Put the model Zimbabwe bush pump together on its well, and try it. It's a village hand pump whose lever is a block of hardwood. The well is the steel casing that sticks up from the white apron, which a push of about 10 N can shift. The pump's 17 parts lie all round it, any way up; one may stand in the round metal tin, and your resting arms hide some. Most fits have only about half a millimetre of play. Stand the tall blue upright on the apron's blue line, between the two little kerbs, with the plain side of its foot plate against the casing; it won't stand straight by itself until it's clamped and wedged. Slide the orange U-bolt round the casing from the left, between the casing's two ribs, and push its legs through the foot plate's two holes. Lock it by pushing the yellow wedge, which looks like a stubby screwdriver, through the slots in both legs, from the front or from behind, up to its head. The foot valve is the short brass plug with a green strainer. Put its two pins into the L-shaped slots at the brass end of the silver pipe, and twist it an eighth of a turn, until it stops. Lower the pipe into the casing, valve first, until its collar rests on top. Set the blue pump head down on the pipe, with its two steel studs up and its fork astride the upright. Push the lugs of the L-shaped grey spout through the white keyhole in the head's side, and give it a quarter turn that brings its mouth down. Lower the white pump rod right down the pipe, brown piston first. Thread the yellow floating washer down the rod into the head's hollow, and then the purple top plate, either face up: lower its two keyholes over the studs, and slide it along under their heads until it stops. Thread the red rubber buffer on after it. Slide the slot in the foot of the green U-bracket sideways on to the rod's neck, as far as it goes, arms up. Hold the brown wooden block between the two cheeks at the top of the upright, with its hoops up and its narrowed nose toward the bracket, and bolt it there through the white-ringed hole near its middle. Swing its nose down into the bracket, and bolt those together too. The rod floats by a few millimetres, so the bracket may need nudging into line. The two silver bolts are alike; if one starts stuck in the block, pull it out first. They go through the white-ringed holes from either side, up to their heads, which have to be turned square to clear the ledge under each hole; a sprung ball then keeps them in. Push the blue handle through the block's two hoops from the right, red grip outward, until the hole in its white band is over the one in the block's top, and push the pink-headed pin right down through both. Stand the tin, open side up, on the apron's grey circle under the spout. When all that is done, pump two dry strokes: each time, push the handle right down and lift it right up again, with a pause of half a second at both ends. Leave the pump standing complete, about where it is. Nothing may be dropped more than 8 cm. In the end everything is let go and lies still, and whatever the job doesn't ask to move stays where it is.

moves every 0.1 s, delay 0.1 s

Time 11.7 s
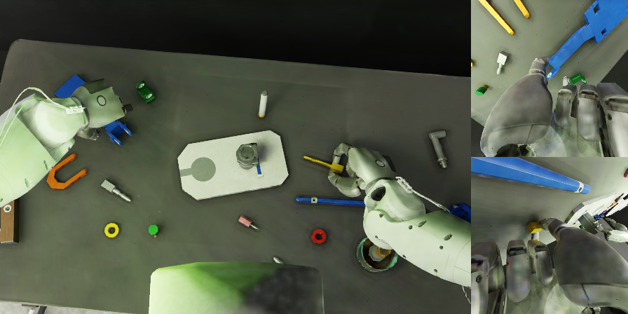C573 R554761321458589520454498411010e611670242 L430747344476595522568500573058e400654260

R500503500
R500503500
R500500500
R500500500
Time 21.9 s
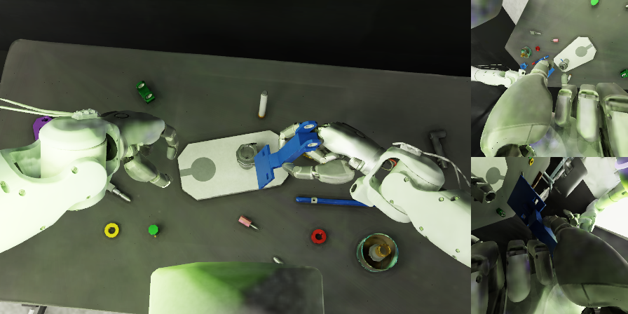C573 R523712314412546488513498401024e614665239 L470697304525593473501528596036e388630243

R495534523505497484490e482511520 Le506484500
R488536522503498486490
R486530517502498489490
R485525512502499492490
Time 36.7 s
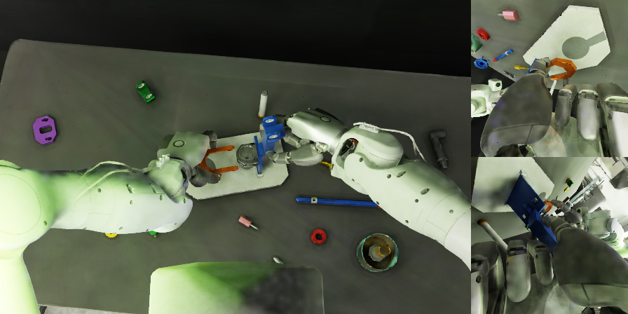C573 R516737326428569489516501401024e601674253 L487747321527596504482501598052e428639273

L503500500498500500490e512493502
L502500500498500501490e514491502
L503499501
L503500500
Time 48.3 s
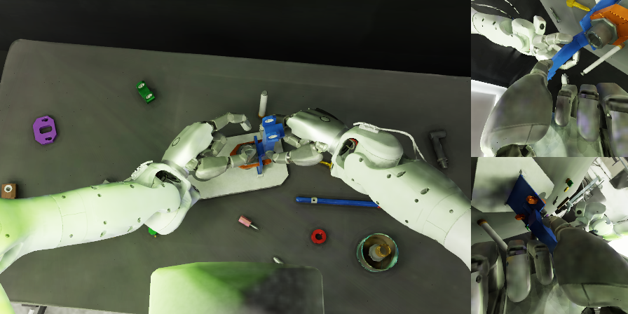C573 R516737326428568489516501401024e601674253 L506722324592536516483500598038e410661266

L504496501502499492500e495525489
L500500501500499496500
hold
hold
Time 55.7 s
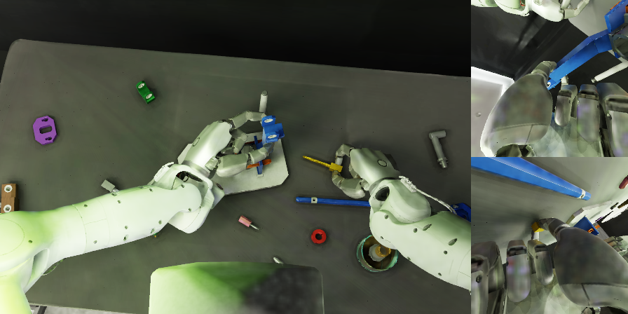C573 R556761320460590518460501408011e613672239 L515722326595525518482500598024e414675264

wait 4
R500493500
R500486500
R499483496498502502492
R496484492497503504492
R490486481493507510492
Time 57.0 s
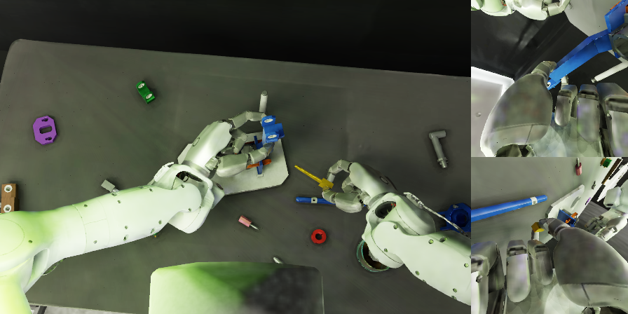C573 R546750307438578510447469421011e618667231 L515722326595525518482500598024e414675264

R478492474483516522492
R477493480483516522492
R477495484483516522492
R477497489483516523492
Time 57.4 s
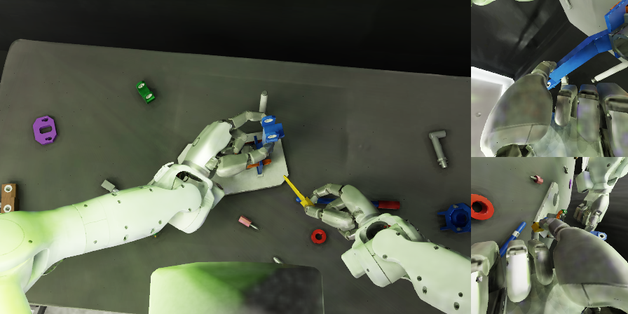C573 R536747297417555512448433447011e619669227 L515722326595525518482500598024e414675264

R478499493482516523492
R478501498482516522492
R477503501483516522492
R480504505486513519492
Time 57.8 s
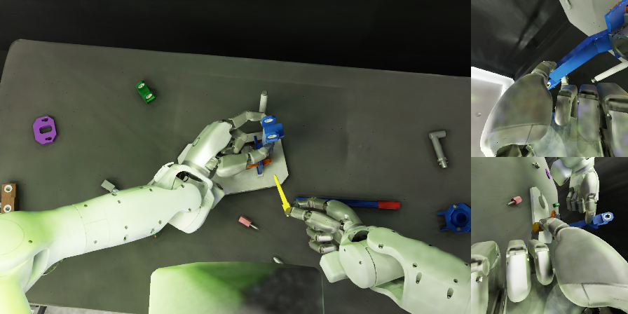C573 R526747295407527524469407480011e616675227 L515722326595525518482500598024e414675264

R484504507488510515492
R489503506492507510492
R494502504496504506492
R497501502498502503492
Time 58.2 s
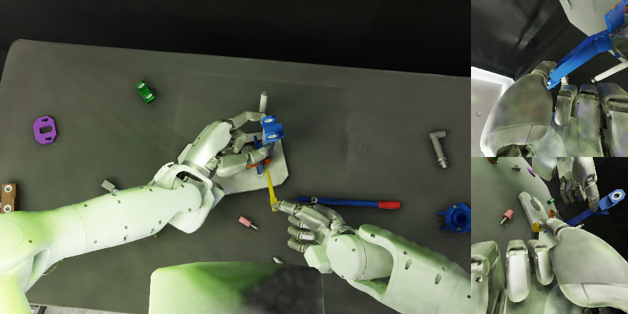C573 R520748297407512534487401497011e613681229 L515722326595525518482500598024e414675264

hold
hold
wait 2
L501501500500500502490
L502501499500500503490
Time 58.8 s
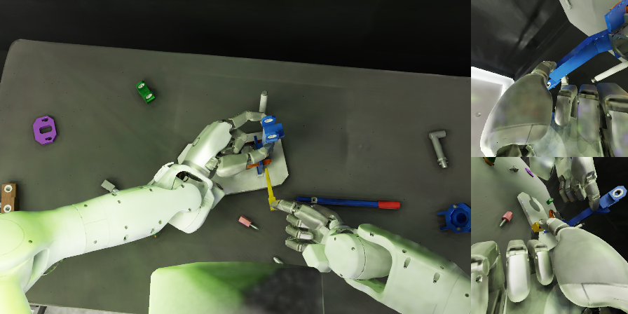C573 R519748298407510535488401498011e613681229 L515722326595526518482500598024e414675264

hold
hold
hold
hold
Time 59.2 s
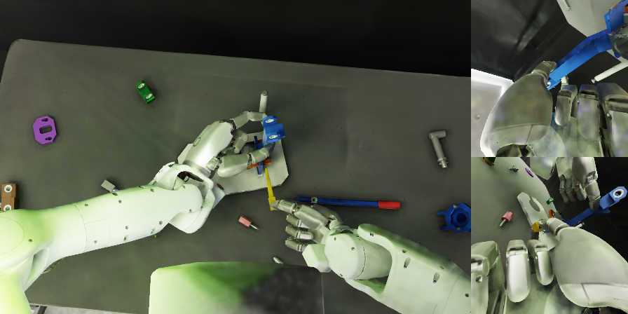C573 R519748298407510535488401498010e613681229 L515722326594527518481500598024e414674264

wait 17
R501500502500500499492
R501500503500500497492 L500501500
R500500503499499496492
R500499503499499497492
R500499503
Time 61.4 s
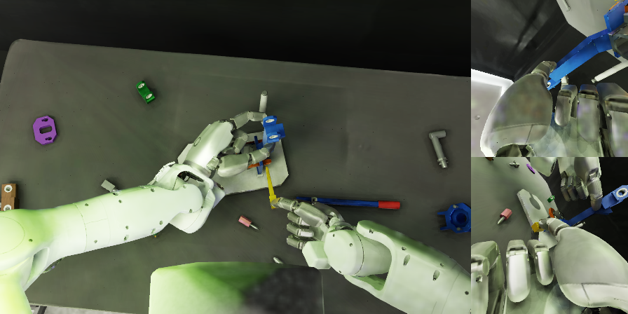C573 R520748299407515535484401499010e612681230 L515722326594528518481499598024e414674264

R500500502500500498492
R500500502
R499500502
hold
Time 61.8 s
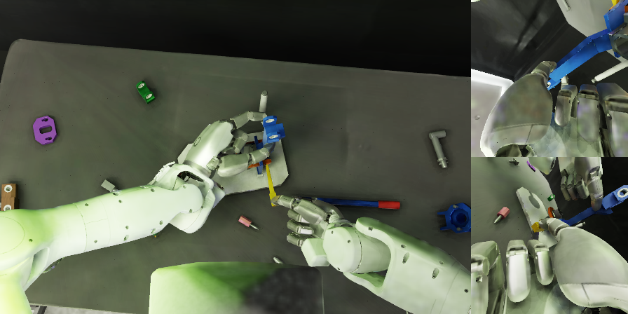C573 R520748300408516535482402500010e612681230 L515722326594528518481499598024e414674264

R499500501
R499500502
R499500502
R499499503 L500500500
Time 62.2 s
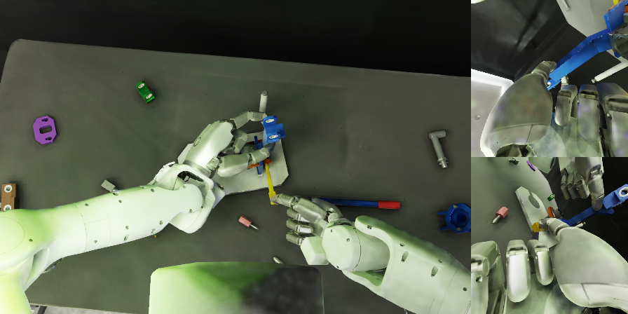C573 R520748301408517535482402500010e612681231 L515722326594528518481499598024e414674264

R499499503
R499500503
R499500504
R499499504
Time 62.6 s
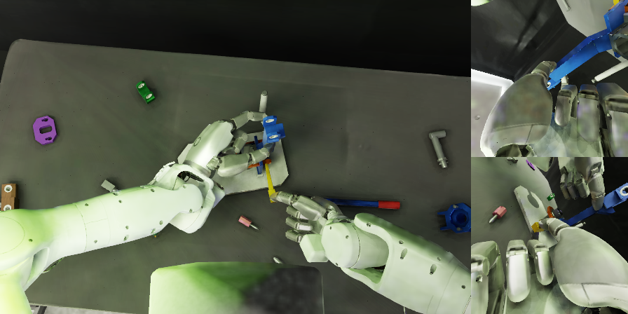C573 R520748302408517535482402500010e611682232 L515722326594528518481499598024e414674264

R499499502 L500501499
R499499502 L500501500
R499499503
R499500503 L500500499
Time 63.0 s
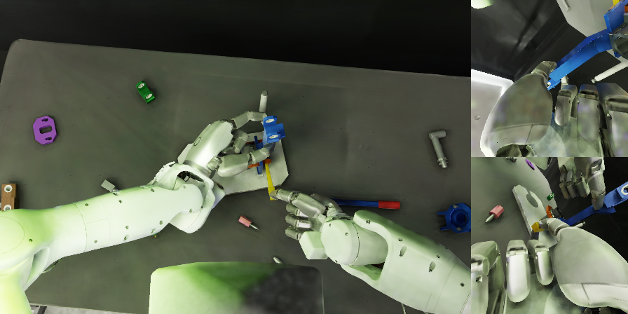C573 R519748303408517535482402500010e611682232 L515722326594528518481499598024e414674264

R499500503
R499499503
R499499502
R499499502
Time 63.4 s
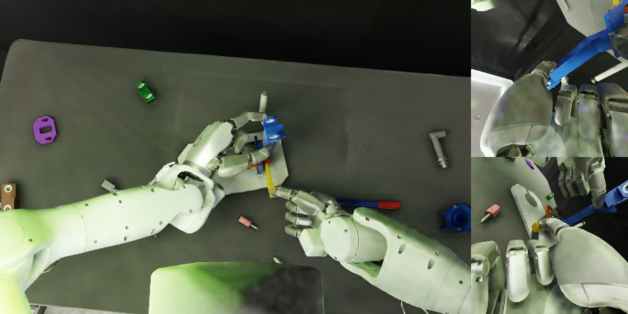C573 R519748305408517535482402500010e610682233 L515722326594528518481499598024e414674264

R499499503
R499499503
R499499503
R499500504
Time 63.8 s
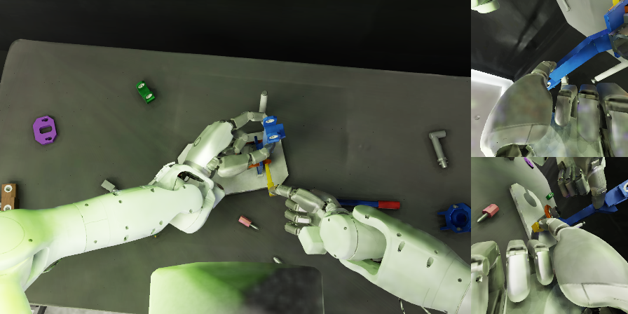C573 R519748306408517535482402500010e610682233 L515722326594528518481499598024e414674264

R499500503
R499499502
R499499502
R499499503
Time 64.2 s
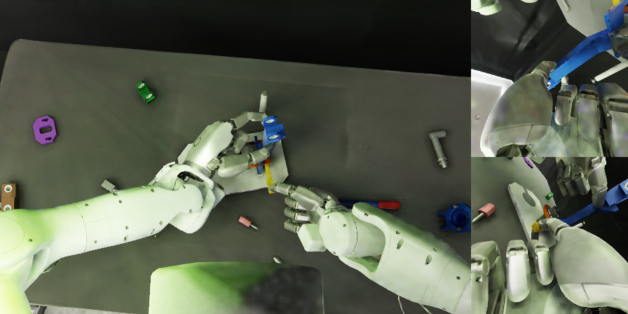C573 R519748307408517535482402500010e610683234 L515722326594528518481499598024e414674264

R499499504
R499499504
R499500502
R499500502
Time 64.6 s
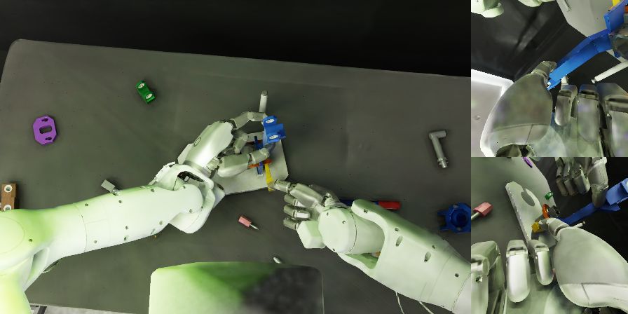C573 R519748308408517535482402500010e609683235 L515722326594528518481499598024e414674264

R499499503
R499499503
R499499503
R499499504
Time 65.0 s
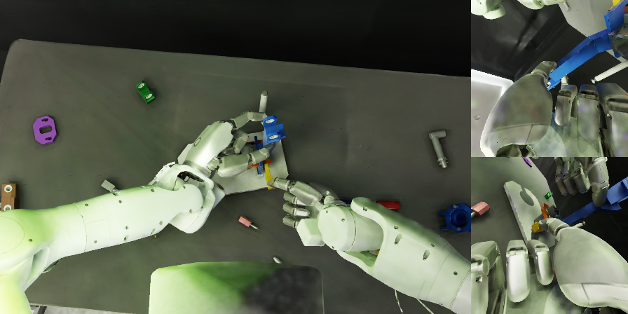C573 R518748309408517535482402500010e609683235 L515722326594528518481499598024e414674264

R499499503
hold
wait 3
L500500500500500500514
L500500500500500500514
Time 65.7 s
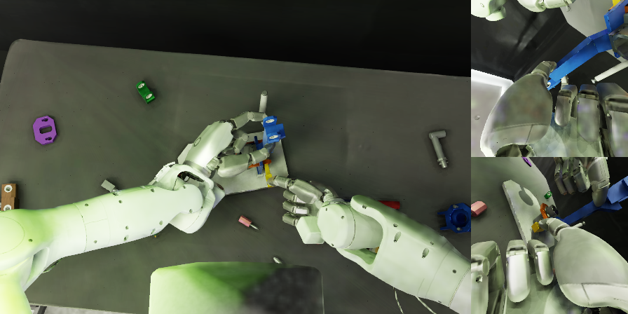C573 R518748310408517535482402500010e608683236 L515722326594528518481499598024e414674264

L500500500500500500512
hold
hold
hold
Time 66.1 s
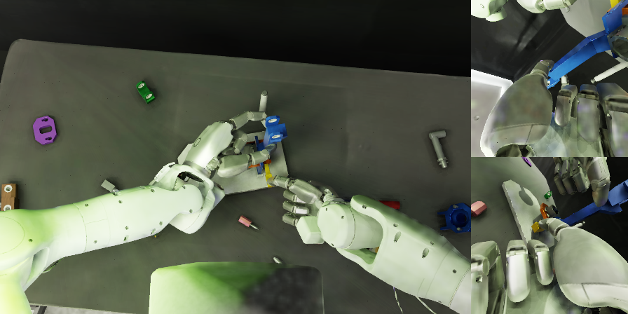C573 R518748310408517535482402500010e608683236 L515723326594528518481500598034e414674264

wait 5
L495501499
L490502498
L484504496
L479505495
L484504497
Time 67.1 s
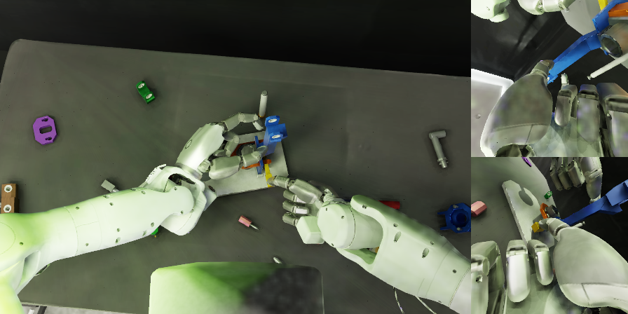C573 R518748310408517535482402500010e608683236 L510723325594528518481499598034e411674262

L490502498e490507490
L496501498e493508492
L498502500
hold
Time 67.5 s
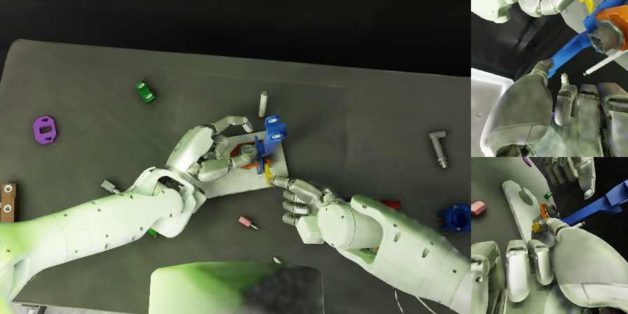C573 R518748310408517535482402500010e608683236 L506724324594528518481499598034e407676259

hold
R500500501499500501492
R499500502498501502492
R499500502
R499500502
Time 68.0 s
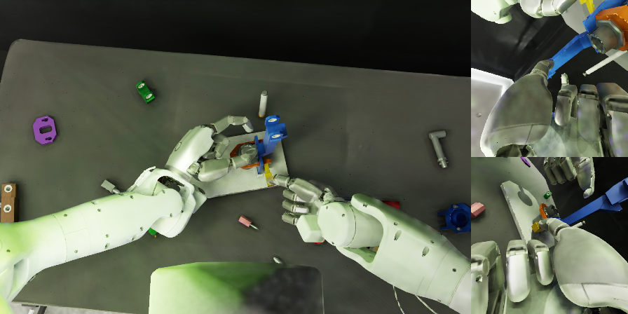C573 R518748311408516535484401501010e608683236 L506724324594528518481499598034e407676259

R499500503
R499500504
R499500503
R499500503
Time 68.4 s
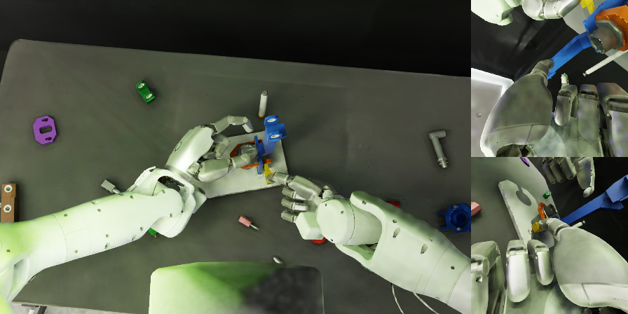C573 R518748312408516535484401501010e607684237 L506724324594528518481500598034e407676259

R499500503
R500500502
R500500502
R499500503
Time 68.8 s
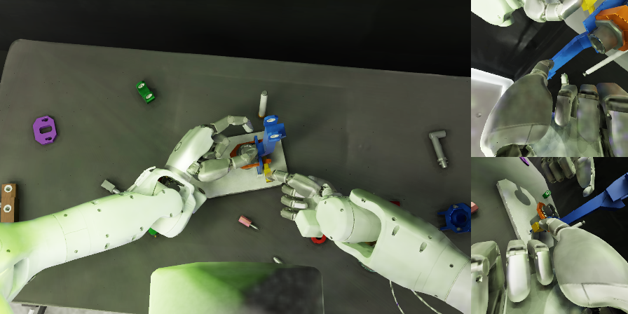C573 R517748313408516535484401501010e607684237 L506724324594528518481500598034e407676259

R499500504
R499500504
R499500503
hold
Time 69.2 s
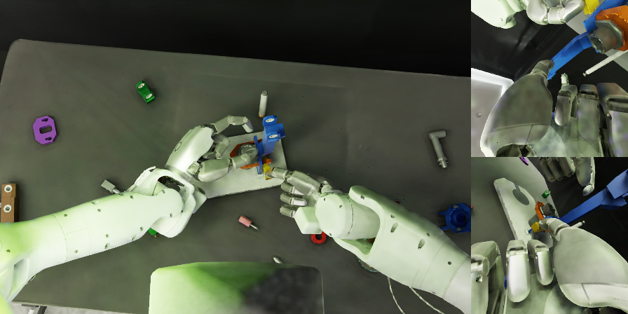C573 R517748314408516535484401501010e606684238 L506724324594528518481500598034e407676259

R500500502
R500500503
R499500503
R499500503
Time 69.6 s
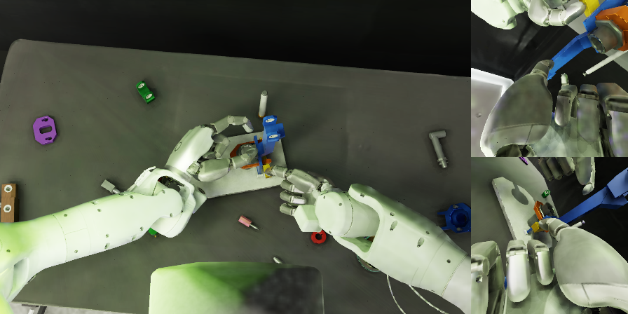C573 R517748315408516535484401501010e606684239 L506724324594528518481500598034e407676259

R499500503
hold
hold
hold
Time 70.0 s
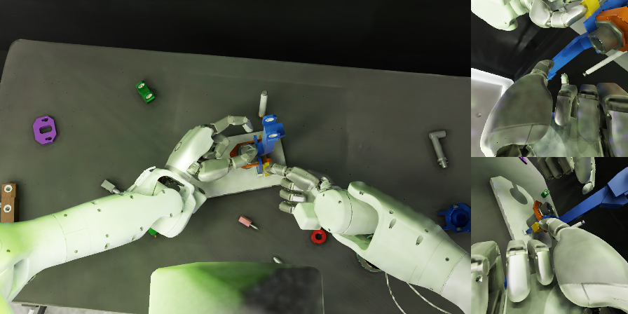C573 R517748316408516535484401501010e605684239 L506724324594528518481500598034e407676259

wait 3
R500500500500500500517
R500500500500500500517
R500500500500500500512
hold
hold
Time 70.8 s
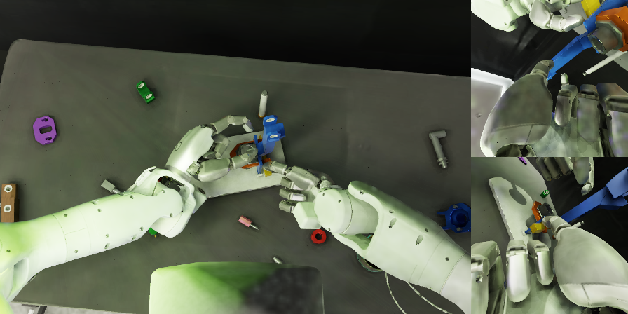C573 R517748317408515535484401501023e605684239 L506724324594528518481500598034e407676259

hold
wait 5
R507499498
R514498496
R521496493501499499500
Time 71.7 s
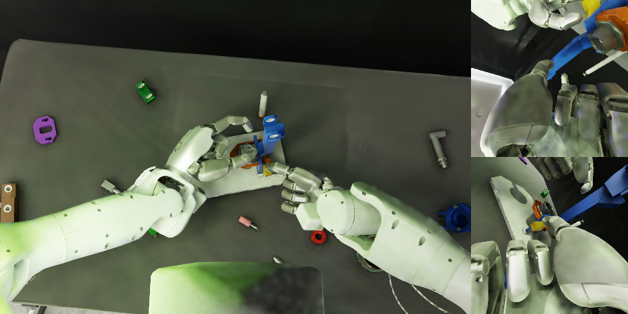C573 R519748316408516535484401501023e607683238 L506724324594528518481500598034e407676259

R526494490502498499500
R526491488507494494500
R524488486512489490500
R528486482516485487506
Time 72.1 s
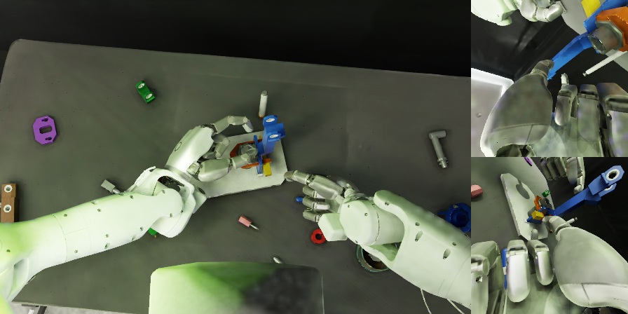C573 R529745310406520529477403492023e613677232 L506724324594528518481500598034e407676259

R532486478519482484506
R533487478521481483506
R533489478521481483500
R534491478520482484505
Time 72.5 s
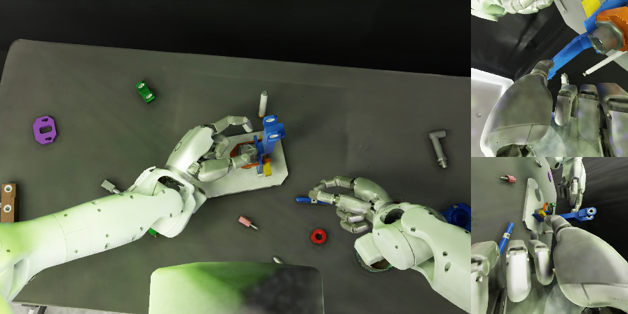C573 R542739300408538511461419457030e621665223 L506724324594528518481500598034e407676259

R534493478520482484500
R533495477520481483505
R533497477519481483500
R533499477519482484505
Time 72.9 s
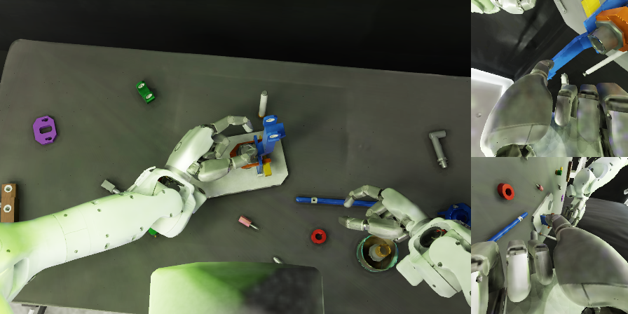C573 R556736290420560501460448424035e625654212 L506724324594528518481500598034e407676259

R532501477520482484500
R531503478519482484500
R530504478518483485500
R525505482515486488500
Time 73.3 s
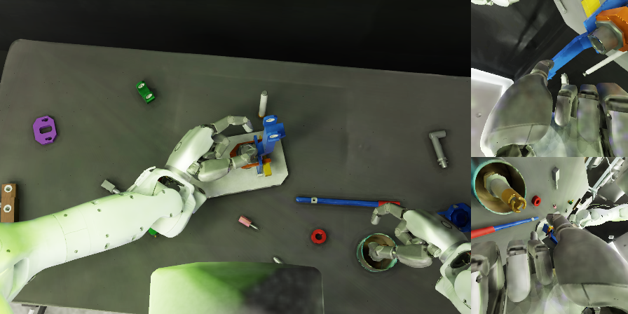C573 R569737279438579501476482405039e625647203 L506724324594528518481500598034e407676259

R520505486511489490500
R513504491508493493500
R507503495505496496500
R503501497502498499500
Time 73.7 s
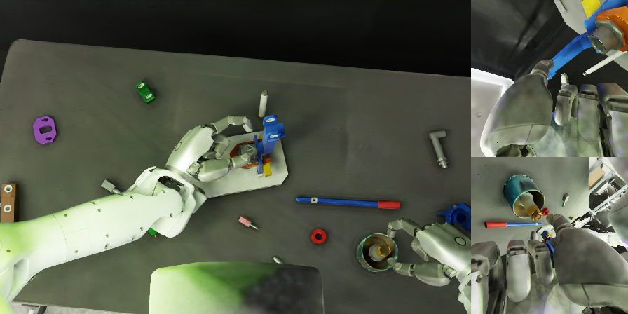C573 R576739274450586505489499401039e625643200 L506724324594528518481500598034e407676259

hold
hold
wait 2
R498506500500501500500
R496513500500502500500
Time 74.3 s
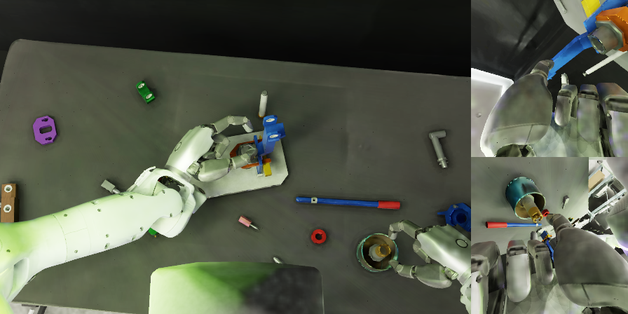C573 R577740274450586506489501401039e625644200 L506724324594528518481500598034e407676259

R493518499500502499500
R492521499500503499500
R494516500500502500495
R496511500500500500495
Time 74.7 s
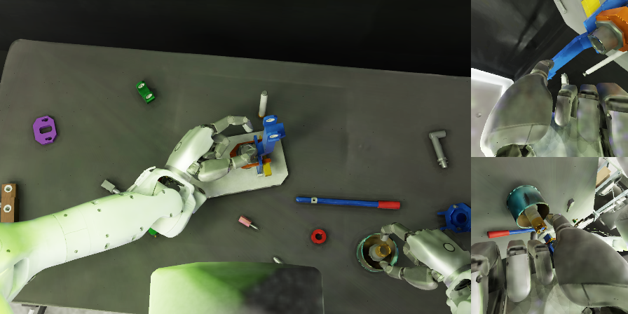C573 R574747273451587508485501401039e625647204 L506724324594528518481500598034e407676259

R499505500500500500463
R500501500500500500465
R500500500500500500481
R500500500500500500481
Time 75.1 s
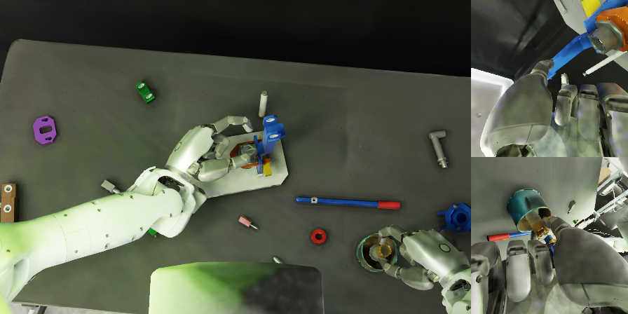C573 R574749273451587508485501401022e625648205 L506724324594528518481500598034e407676259

R500500500500500500481
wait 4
R500492500 L495498498497500498500
R500485500 L491495496495500496500
R500477501 L482489492489501490500
R500471501 L475484489483503485500
R494474503500499503490 L472483487479503482500
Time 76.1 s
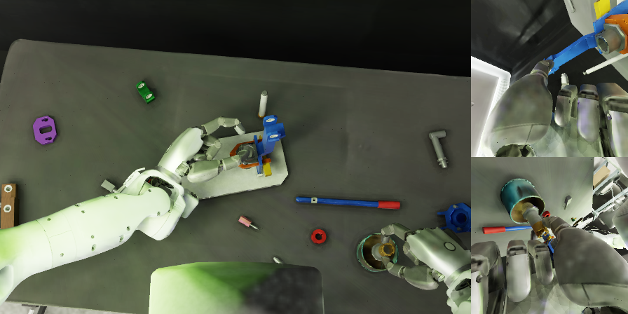C573 R573741273451587508485501401022e625645201 L501721322597519513484515598034e401675255

R487478505500498506490 L474481484477503480500e474497471
R473474509500497510490 L478482483477503480500e478498472
R462470513500496514490 L481485482476503480500
R456467515500495517490 L486486482476503479500
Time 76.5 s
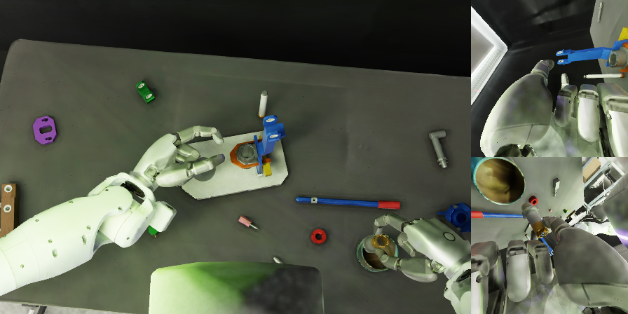C573 R565730277440580506489499401022e625643200 L491713315600493505499552585034e391673244

R453465516500494519490 L490487482476503479500
R452464516500494519490 L495488482476504480500
R452464516500494518490 L499490482476504480500
R451464516501494518490 L505492481476503479500
